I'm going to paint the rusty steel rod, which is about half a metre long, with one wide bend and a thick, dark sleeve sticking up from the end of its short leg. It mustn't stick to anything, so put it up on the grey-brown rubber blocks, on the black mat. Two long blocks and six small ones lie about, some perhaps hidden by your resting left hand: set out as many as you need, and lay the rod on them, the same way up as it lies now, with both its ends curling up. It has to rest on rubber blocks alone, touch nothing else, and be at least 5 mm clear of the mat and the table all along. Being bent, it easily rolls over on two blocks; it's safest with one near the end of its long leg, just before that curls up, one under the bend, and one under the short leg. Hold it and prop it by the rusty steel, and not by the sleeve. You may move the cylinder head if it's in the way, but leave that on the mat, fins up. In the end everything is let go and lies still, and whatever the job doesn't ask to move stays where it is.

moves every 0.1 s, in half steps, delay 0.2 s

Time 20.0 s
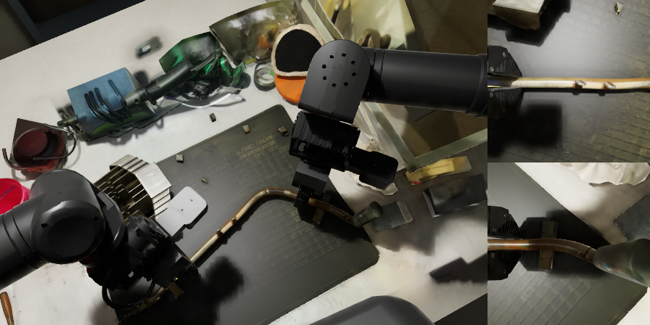C565 R532686318501600499463499407021e594594312 L473686281511599508572498431021e402598238

hold
hold
hold
hold
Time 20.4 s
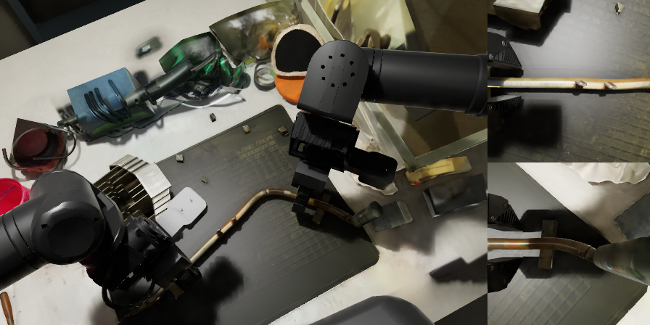C565 R532687317501600498463499407035e594593313 L472686282511599508572498431036e402597238

R500484500 L499484497
R500468500 L497468497
R499438506 L490438498
R499414506 L488414497
R498428510 L489428506
R501452509 L491452507
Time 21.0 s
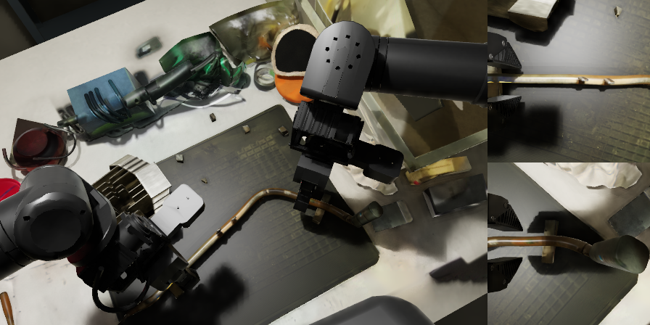C565 R532678316501600497462497407035e594589313 L472677279511599507572496431036e401593237

R504478502e502468501 L496476500e498470499
R501492503e500480500 L497492503e500480500
R502498505
hold
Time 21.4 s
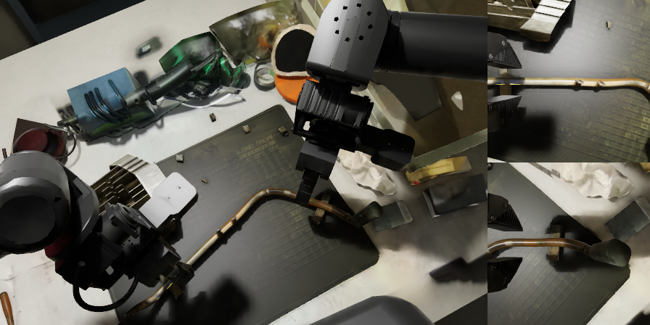C565 R532669317501600497463498407035e594582314 L471668280511599508572497431036e400586237

hold
hold
hold
hold
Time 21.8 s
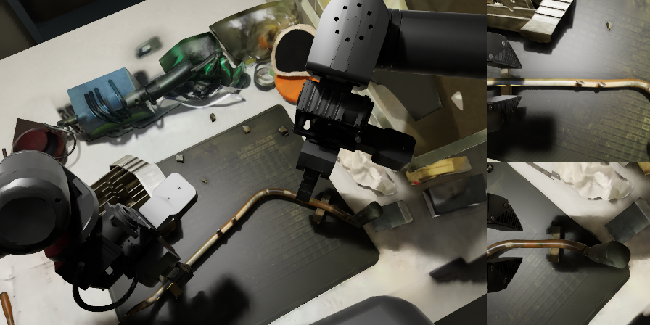C565 R532669317501600498463498407035e594581314 L471668280511599508572498431036e400586237

hold
hold
hold
hold
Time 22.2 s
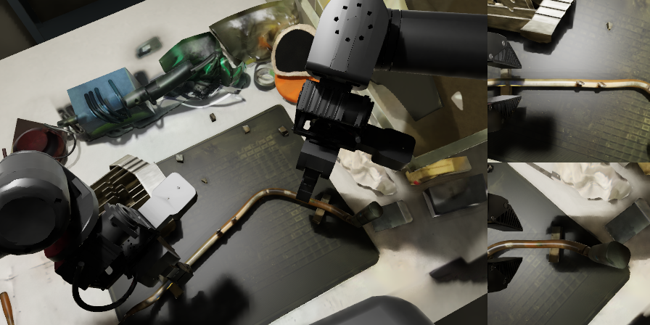C565 R532669317501600498463498407035e594581314 L470668280511599508572498431036e400586236

hold
hold
hold
hold
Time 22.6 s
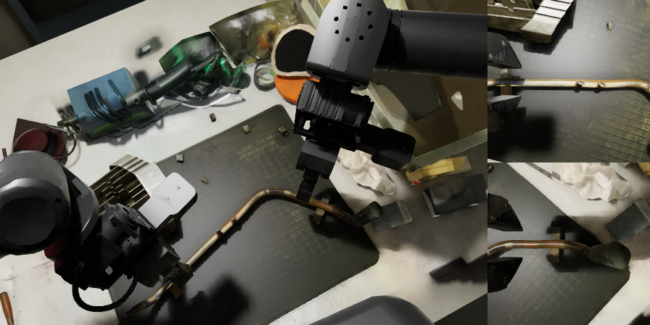C565 R532669318501600498463498407035e594581314 L470668280511599508572498431036e400586236

done
